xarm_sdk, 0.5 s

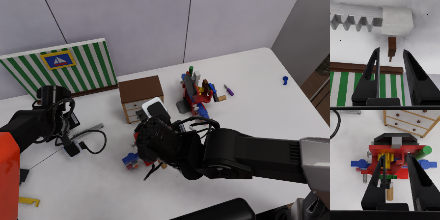R 296 -6 177, 72 24 -65, 31 -95 -1, 26. L 458 269 28, 46 19 -87, -36 93 1, 28. Camera 58 25 663, 51 -13 -85, -26 -97 0
right.set_servo_cartesian([295.7, -5.8, 176.8, -179.4, -49.5, 17.3])
right.set_gripper_position(235)
left.set_servo_cartesian([458.0, 268.8, 27.6, 179.1, 29.9, -159.2])
left.set_gripper_position(257)

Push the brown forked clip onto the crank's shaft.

right.set_servo_cartesian([295.7, -5.8, 176.7, -179.4, -49.5, 17.3])
right.set_gripper_position(240)
left.set_servo_cartesian([462.6, 271.6, 15.6, 179.1, 29.7, -159.1])
left.set_gripper_position(253)
